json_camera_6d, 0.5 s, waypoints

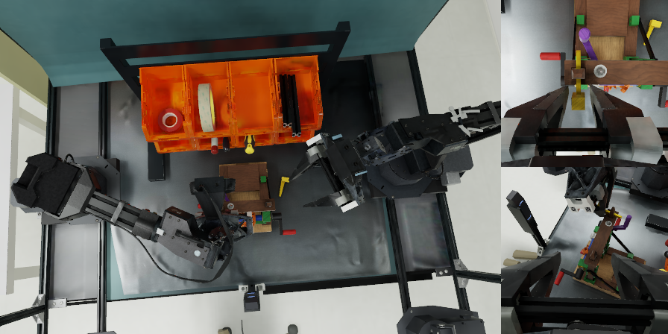R 105 45 689, -75 47 47, -42 -88 21, 55. L -71 116 799, -1 -16 99, 100 -8 0, 22. Camera 1043, 0 -22 -98
{"right": {"position": [0.105, 0.045, 0.689], "rotation": [-0.510, 0.038, -0.859, -0.422, -0.881, 0.212], "gripper": 0.055}, "left": {"position": [-0.071, 0.116, 0.799], "rotation": [-0.080, -0.984, -0.160, 0.997, -0.081, -0.005], "gripper": 0.022}}

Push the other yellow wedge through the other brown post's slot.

{"right": {"position": [0.110, 0.052, 0.732], "rotation": [-0.527, -0.047, -0.848, -0.381, -0.880, 0.285], "gripper": 0.055}, "left": {"position": [-0.071, 0.123, 0.777], "rotation": [-0.073, -0.984, -0.160, 0.997, -0.073, -0.006], "gripper": 0.056}}
